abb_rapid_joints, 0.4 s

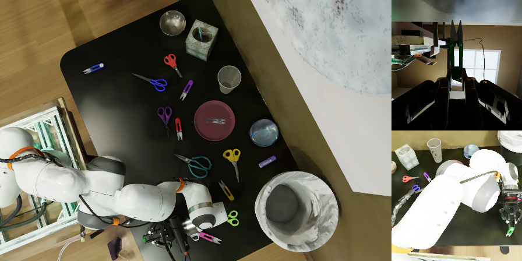R joints -35 70 -3 -69 -37 68 -29, 261 -416 101, -98 2 -18, -2 -100 -3, 20. Camera 559 -240 1414, 4 12 -99, 93 -37 -1
MoveAbsJ [-34.8,69.8,-3.2,-69.2,-36.8,68.4,-28.6], vmax, fine, tool0;
g_MoveTo 20.2;

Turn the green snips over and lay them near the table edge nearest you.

MoveAbsJ [-33.0,81.1,-3.5,-52.5,-36.7,64.6,-30.2], vmax, fine, tool0;
g_MoveTo 0.0;
